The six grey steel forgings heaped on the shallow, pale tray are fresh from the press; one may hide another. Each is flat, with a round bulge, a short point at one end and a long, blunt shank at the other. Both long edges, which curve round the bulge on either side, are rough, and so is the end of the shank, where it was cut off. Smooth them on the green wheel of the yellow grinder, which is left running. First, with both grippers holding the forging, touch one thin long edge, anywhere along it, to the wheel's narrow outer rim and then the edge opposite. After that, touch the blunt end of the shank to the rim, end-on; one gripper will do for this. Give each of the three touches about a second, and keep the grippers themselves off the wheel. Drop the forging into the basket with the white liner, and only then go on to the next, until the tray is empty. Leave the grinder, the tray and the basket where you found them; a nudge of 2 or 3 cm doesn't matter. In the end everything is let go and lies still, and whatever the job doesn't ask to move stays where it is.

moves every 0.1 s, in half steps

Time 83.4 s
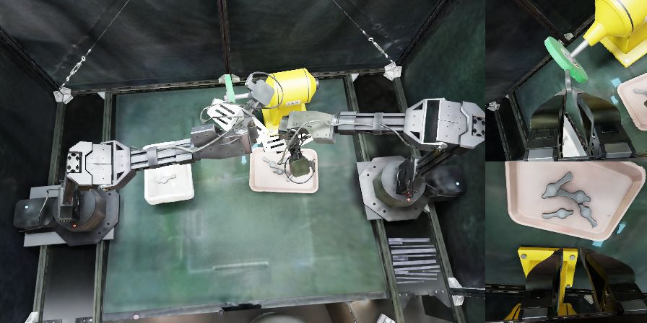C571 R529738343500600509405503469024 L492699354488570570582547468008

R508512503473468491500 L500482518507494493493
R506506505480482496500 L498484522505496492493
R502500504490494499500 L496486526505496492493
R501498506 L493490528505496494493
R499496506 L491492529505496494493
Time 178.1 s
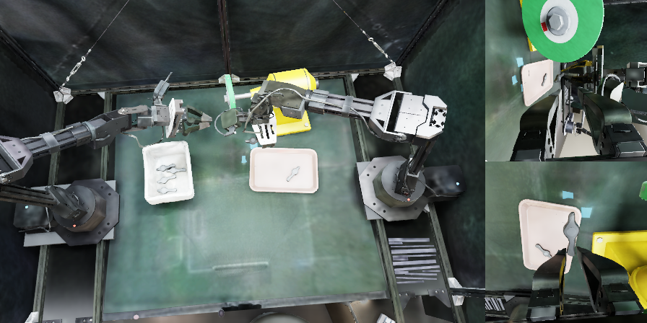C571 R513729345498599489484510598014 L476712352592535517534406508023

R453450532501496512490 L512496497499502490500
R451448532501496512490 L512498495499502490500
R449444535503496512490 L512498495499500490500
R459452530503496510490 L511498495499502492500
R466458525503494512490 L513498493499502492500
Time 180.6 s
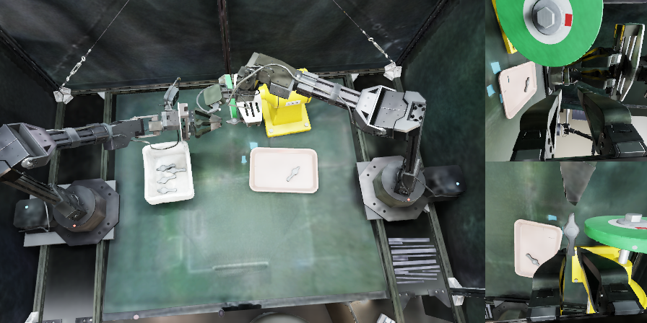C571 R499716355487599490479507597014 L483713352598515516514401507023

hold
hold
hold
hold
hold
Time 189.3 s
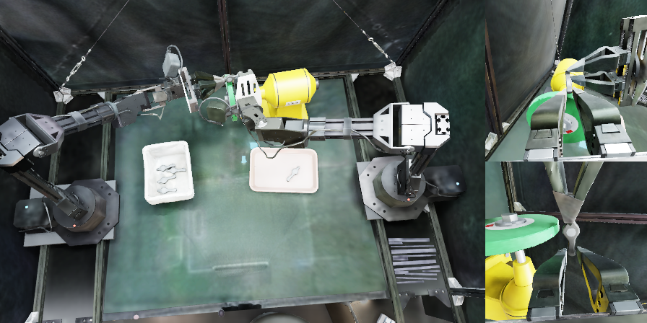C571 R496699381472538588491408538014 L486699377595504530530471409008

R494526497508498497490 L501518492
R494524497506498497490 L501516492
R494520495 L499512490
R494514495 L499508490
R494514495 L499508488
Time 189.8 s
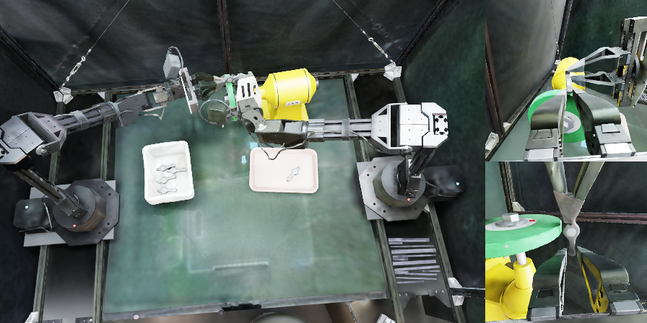C571 R496700382472537589491407536014 L486700377595504530530472409008

R494514495 L499508490
R494514495 L499506490
R496512496 L501504490
R496510496 L501502492
R498506498 L503500494
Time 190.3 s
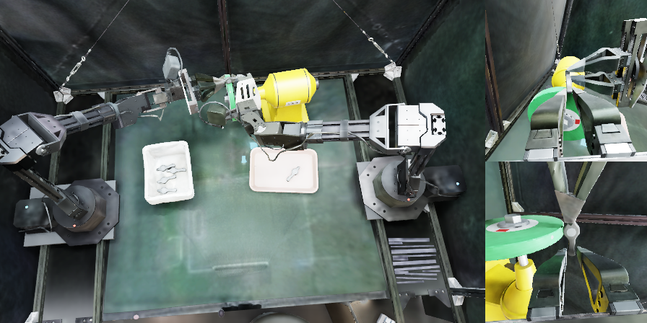C571 R495701381472535589490406534014 L486701377595504530530471409008

R498508498 L503500494
R498506498 L502498496
R498508498 L502498496
R498508498 L503500494
R498508498 L502500496
R500508498 L503500494
R500506498 L502500496
R498506498 L502500496
R498506498 L502500496
R500506498
R500506498
R500508498
R498506498
R498506498
R498506498
R500506498
R500506498
R500494500 L502488498
R498482500 L502476500
R500478502498500500514 L502470500
R500474504498500502511 L502468504
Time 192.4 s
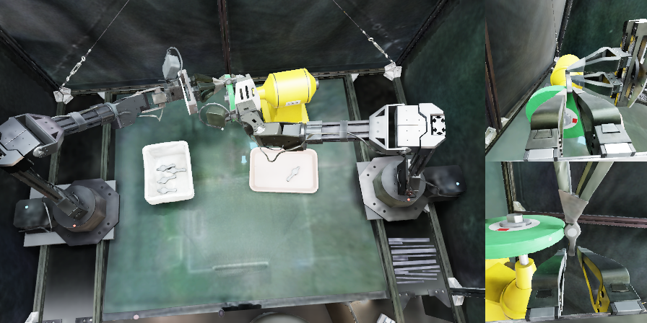C571 R495701381472536589488407534016 L486701376595506530530469410008

R507468487498500504508 L501468506506500499493
R513458467499502506500 L496470518506496497493
R523456444493506513500 L488466519501498508493
R535460429484508519500 L485460513496504522493
R531466443484508519500 L485458515500502522493
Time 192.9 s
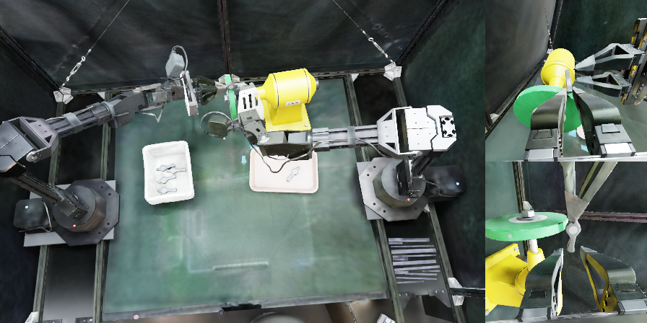C571 R497699371472540587490408539024 L487699371596516523527467409008

R537480447480510520500 L482458516506500525493
R543496446478514522500 L483462514506496527493
R544502442476514522500 L483460512506496527493
R544510440476514522500 L485458507510496527493
R547518442474516522500 L488460501509496529493
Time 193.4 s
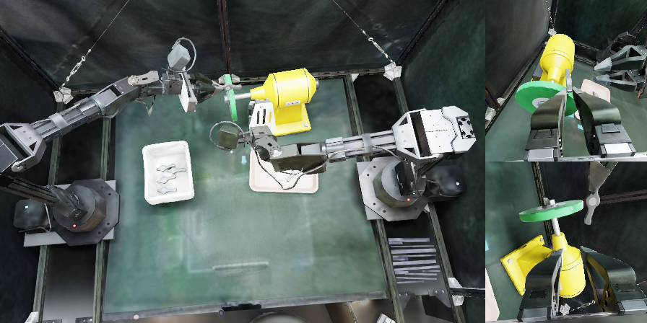C571 R505702357474551582505416554024 L485696368591537520532470410008

R545520448476516520500 L490462501509496529493
R545524448476516520500 L492462503511496529493
R545528448474518520500 L491462507509494529493
R543526450474518520500 L493464507510494527493
R545532452474518518500 L495464510510494527493
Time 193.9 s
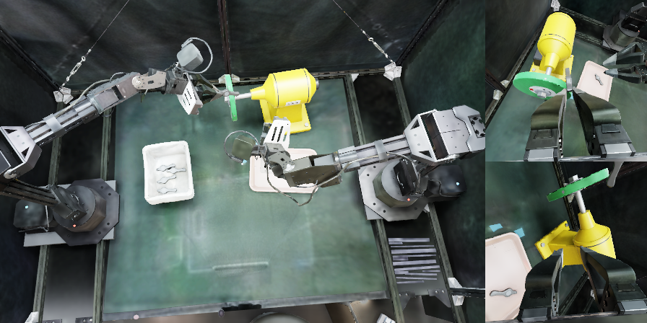C571 R514710346477562575522428566024 L485694363578559520539478411008

R544538454474520518500 L495466512510492527493
R542538458476518516500 L499470514508492525493
R542542460474520516500 L503476512509488529493
R542548460472524518500 L505480512509484531493
R531536471476518516500 L505480512508486523493
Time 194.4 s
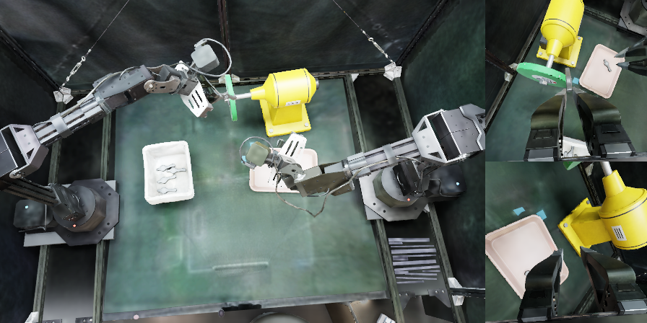C571 R523721336481572566539444573024 L485693360560575525548490413008

R528532474474520516500 L507482511510484525493
R528534476470526517500 L509482513512478527493
R528534478468532517500 L511484509515472530493
R524530482466534515500 L514486503519470530493
R521522488466536515500 L516486505522468526493
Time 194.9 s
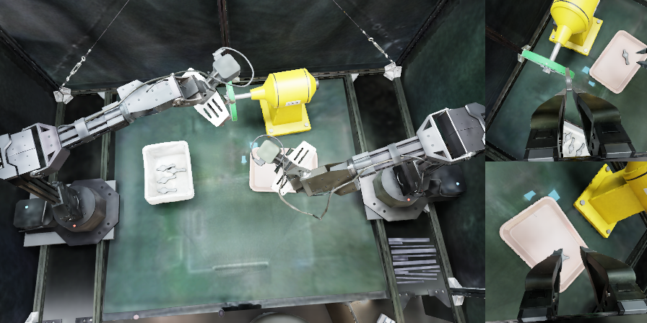C571 R528730330484583553558464573024 L487694356535585539563510423008

R519520492466538515500 L513488507524466524493
R515514493467538513500 L513490511526464520493
R512512495467538511500 L511492511526462518493
R510508497467540509500 L513494513529462515493
R507504495469540509500 L513494515529462511493
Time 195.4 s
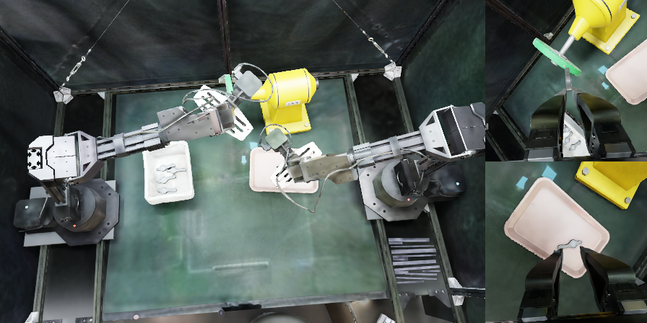C571 R532735328492593536578484560024 L489696353506581558576534445008

R505502494469540509500 L510494519528468507493
R501498494469540509500 L510490521524472504493
R496498496469542509500 L506486523520478500493
R496496496471544507500 L504486522516480497493
R497498494471544505500 L504486522514484495493
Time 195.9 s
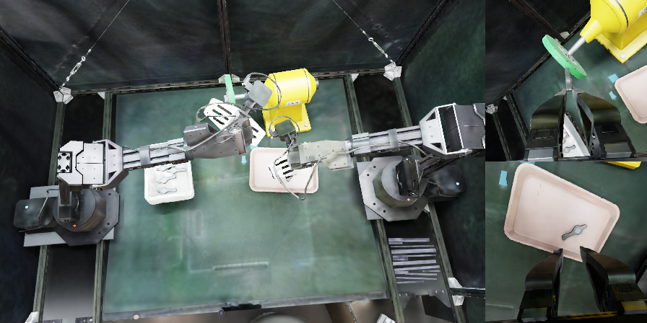C571 R534738326497598517593496537024 L491698353491572568582545463008

R496500496472542501500 L504486522514484497493
R498504496472542499500 L504486524511488495493
R498506496472544497500 L500486526507492495493
R494500497480530498500 L499490530505496494493
R492496501490516501500 L497492534505496492493
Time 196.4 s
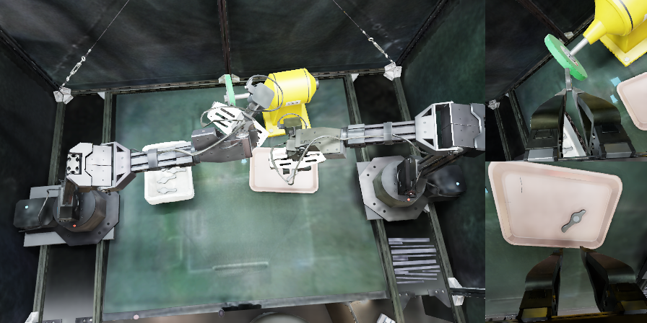C571 R536740324502600500599498513024 L492699353488570570583546468008

R490492503496506502500 L497494536505496494493
R490492503 L493494535505496494493
R489492505 L491492533504496496493
R489494505 L491488533504496496493
R493496505 L491484531505494494493
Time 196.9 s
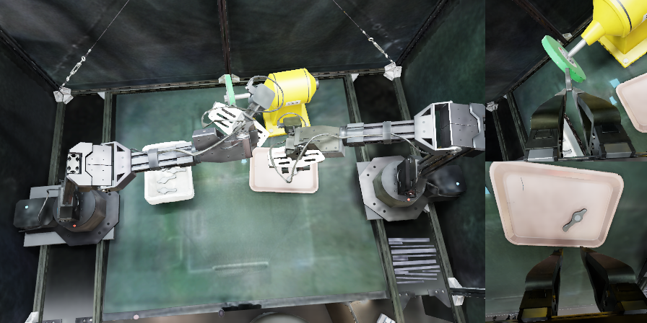C571 R535739324502600499599498511024 L492701353489570571583546468008

R496496502 L491484529505494494493
L491486529503494494493
L491486527502496496493
L492488525502496496493
L492488523
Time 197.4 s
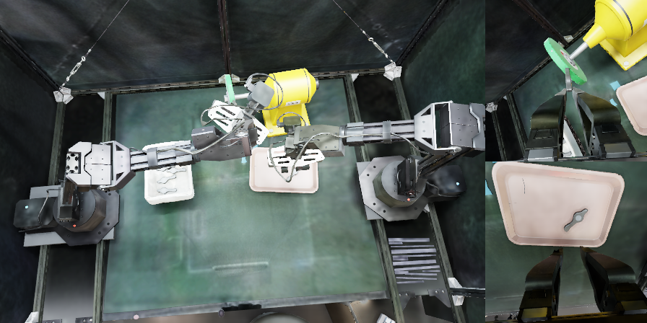C571 R534739324502600499599499510024 L492700355489569571583545468008

L494494518
L495498512
L495500508
L495500508
L495500508
L493490493496494496493
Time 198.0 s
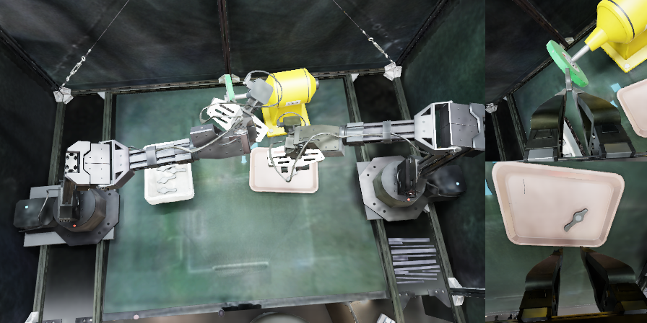C571 R534739324502600499599499510024 L492699356490569572584545469008

L492480479491492493493
L474488459481486484493
L461496440474484478493
L451510425474486476493
L447524423474490480493
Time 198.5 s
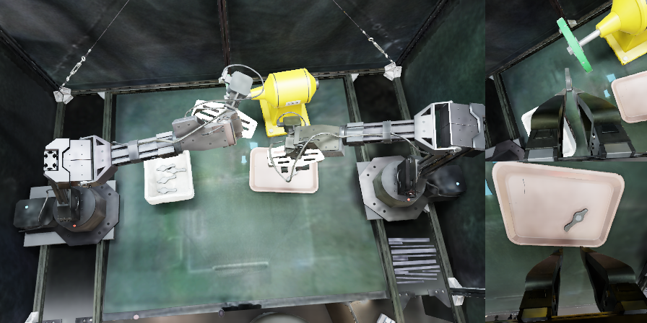C571 R534739324502600499599499510024 L483698350490580560593529477008

L454526432477494484493
L452530433477494486493
L448534435477492484493
L453532439479492486493
L452536437479492486493
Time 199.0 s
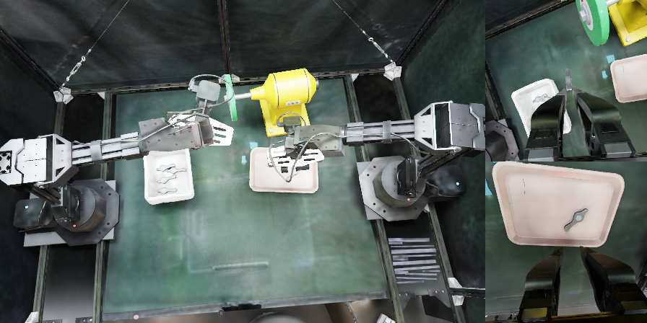C571 R534739324502600499599499510024 L471703341496588546598513483008

L448540435477492486493
L451536439479494486493
R500508500500506500500 L451538439477492486493
R500516500500514500500 L448542437475492486493
R502518500500514500500 L451540441477492486493
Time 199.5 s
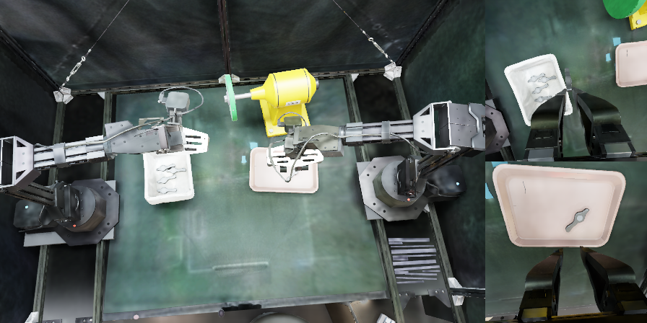C571 R533739324501600499600499505024 L459708332505594533600497493008

R506522501500516500500 L451542439477492486493
R510522499500518498500 L448548437477492486493
R510522499500516496500 L453546441479494488493
R510520499500516496500 L457558446477492488493
R512520499500516496500 L461568448475490488493
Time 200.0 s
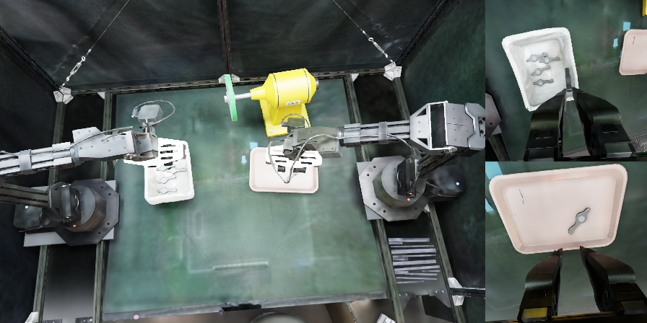C571 R533742325500600499600500493024 L449714324515597522599484502008

R512518499500514496500 L466568453477492490493
R512520499498516498500 L477578462475492488493
R512520497498518498500 L485590466473490485493
R512518497498514498500 L492574473477492490493
R512518499500518496500 L496566478486498497493
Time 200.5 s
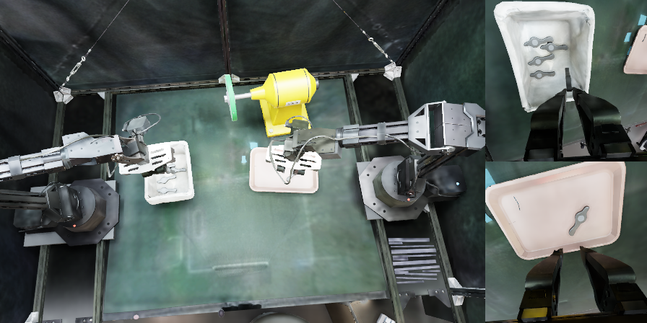C571 R533744324500600499598500480024 L443728320527596509595472517008

R512520499500522496500 L500566478492504503493
R514522499500524496500 L500552478493508505493
R512522499498522496500 L500536480495508506493
R512522499498522496500 L500524482495506506516
R514524497498524496500 L500520482495506506516
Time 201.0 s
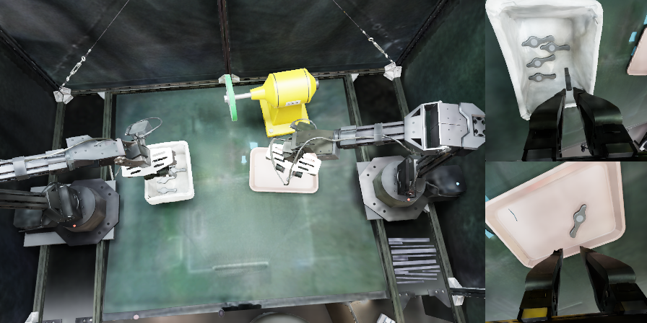C571 R533747324500600499593500462024 L443733320528596508594471517015

R514524497500526496500 L498506480495506508513
R514522497500524496500 L498492482495506508500
R514518499500514496500 L499490484495506506500
R514516499498510496500 L507480487
R514514497498508496500 L511478487
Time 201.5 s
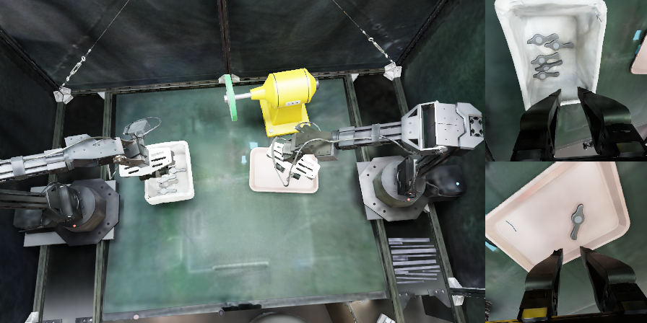C571 R532749325500600500586500450024 L442731319525597506595474517022

R514512497500508498500 L511476489
R514512497500506498500 L509480489
R514512497500506496500 L511482489
R512510499498506496500 L509482489
R514512497498506496500 L509482489
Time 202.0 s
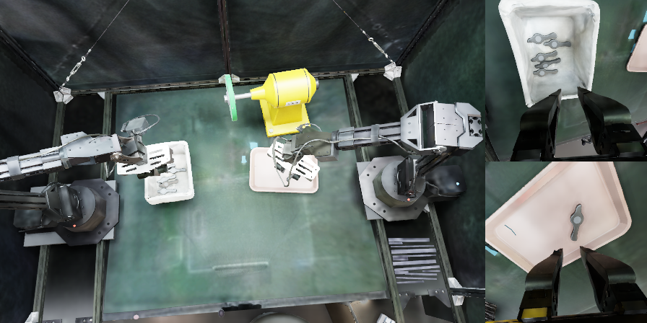C571 R533750325500600500584500445024 L442727319525597506595474517022

R512510499 L509486489
R512510497 L511492489
R514510497 L511498489
R514508497 L511500489
R514508497 L511500489
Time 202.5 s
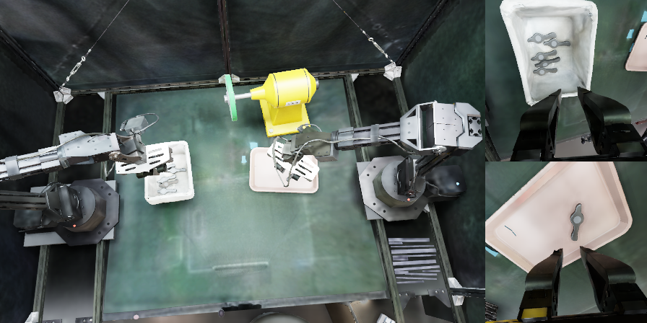C571 R533750325500600500583500444024 L442726319525597506595474517022

R514508497 L511500489
R510506499 L507500491
R508504499 L505502492
L502500496
hold
